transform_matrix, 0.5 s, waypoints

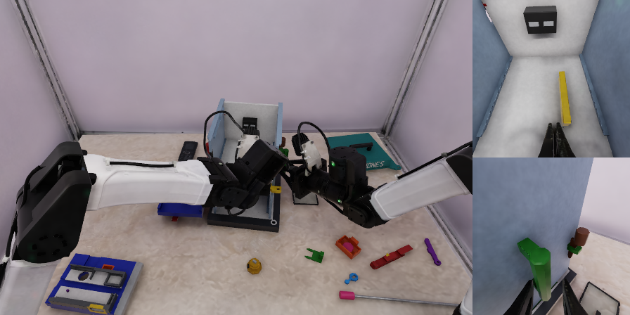R 406 -127 136, 78 57 -26, 59 -80 1, 31. L 368 -27 162, 86 -12 -49, -14 -99 0, 4. Camera -174 19 664, 76 -2 -65, -2 -100 0
right matrix: 0.203 0.594 0.779 0.406 0.157 -0.805 0.573 -0.127 0.967 0.006 -0.256 0.136; gripper: 0.031
left matrix: 0.486 -0.140 0.863 0.368 -0.072 -0.990 -0.120 -0.027 0.871 -0.004 -0.491 0.162; gripper: 0.004

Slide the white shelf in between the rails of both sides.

right matrix: 0.211 0.595 0.775 0.405 0.149 -0.803 0.576 -0.125 0.966 -0.006 -0.258 0.135; gripper: 0.032
left matrix: 0.489 -0.161 0.857 0.359 -0.076 -0.987 -0.142 -0.031 0.869 0.005 -0.495 0.163; gripper: 0.005
